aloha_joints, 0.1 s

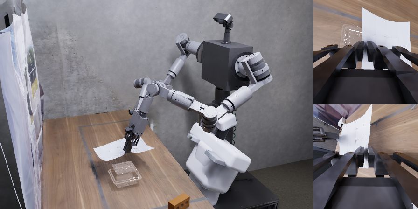R joints 142 -100 -93 -63 22 65 31, 599 80 159, 48 59 -65, 14 -78 -61, 8. L joints 27 68 -47 -69 -45 85 -60, 687 310 167, 37 -9 -92, 16 -97 17, 8. Camera 1020 1681 923, -32 -88 -34, -94 34 0
[0.468, 1.192, -0.812, -1.210, -0.780, 1.490, -1.044, 0.11, 2.473, -1.746, -1.630, -1.102, 0.378, 1.132, 0.548, 0.11]

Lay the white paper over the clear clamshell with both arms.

[0.483, 1.106, -0.853, -1.161, -0.844, 1.440, -0.881, 0.00, 2.508, -1.828, -1.613, -0.943, 0.370, 0.944, 0.599, 0.00]
